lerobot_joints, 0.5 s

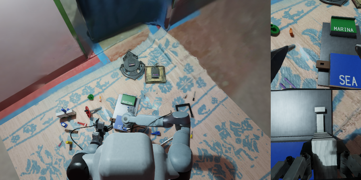R joints -20 74 -67 85 121 9 71, 345 11 79, 23 -6 -97, -22 -98 1, 25. L joints 115 -76 -30 -123 -11 14 0, 300 205 237, 81 -12 -57, -13 -99 3, 101. Camera 48 -24 1555, 35 0 -94, 0 -100 0
{"right_j1.pos": -19.8, "right_j2.pos": 74.0, "right_j3.pos": -67.4, "right_j4.pos": 85.4, "right_j5.pos": 120.8, "right_j6.pos": 8.6, "right_j7.pos": 70.6, "right_grip.pos": 25, "left_j1.pos": 114.7, "left_j2.pos": -75.6, "left_j3.pos": -29.7, "left_j4.pos": -122.6, "left_j5.pos": -10.6, "left_j6.pos": 14.3, "left_j7.pos": -0.2, "left_grip.pos": 100}

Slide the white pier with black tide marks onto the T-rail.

{"right_j1.pos": -17.6, "right_j2.pos": 72.6, "right_j3.pos": -68.4, "right_j4.pos": 87.1, "right_j5.pos": 120.9, "right_j6.pos": 10.1, "right_j7.pos": 70.0, "right_grip.pos": 23, "left_j1.pos": 114.7, "left_j2.pos": -75.6, "left_j3.pos": -29.7, "left_j4.pos": -122.6, "left_j5.pos": -10.6, "left_j6.pos": 14.3, "left_j7.pos": -0.2, "left_grip.pos": 100}
